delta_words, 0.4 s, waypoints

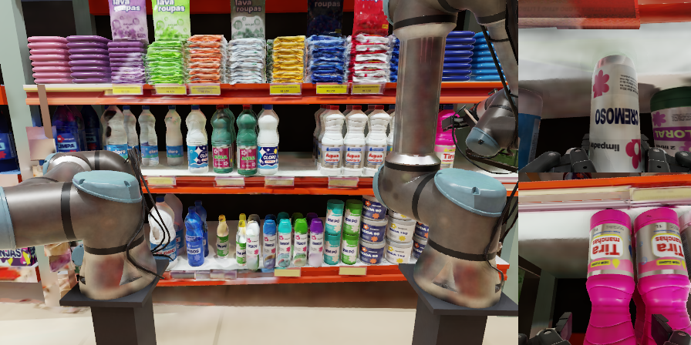R 669 101 1049, 10 36 93, -99 0 11, 83. L -571 608 1223, 4 34 94, -100 -1 4, 49. Camera 279, 0 23 97, 100 0 0

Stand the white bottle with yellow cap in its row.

R right 0 open 1 L right 5 up 25 near 164 tipnear 2 ccw 6 close 39
